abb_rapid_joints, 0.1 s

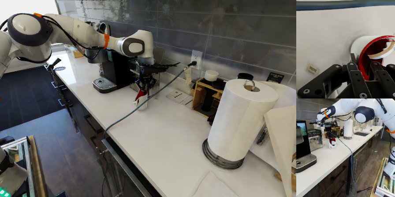R joints -142 -53 127 -74 32 105 -90, 708 11 294, -11 -15 -98, -96 26 7, 18. Camera 244 -578 749, 53 65 -55, 77 -63 0
MoveAbsJ [-142.1,-52.8,127.0,-74.3,32.5,105.4,-89.9], vmax, fine, tool0;
g_MoveTo 18.5;

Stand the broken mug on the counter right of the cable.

MoveAbsJ [-142.5,-53.3,126.9,-73.1,32.7,104.7,-89.9], vmax, fine, tool0;
g_MoveTo 0.0;
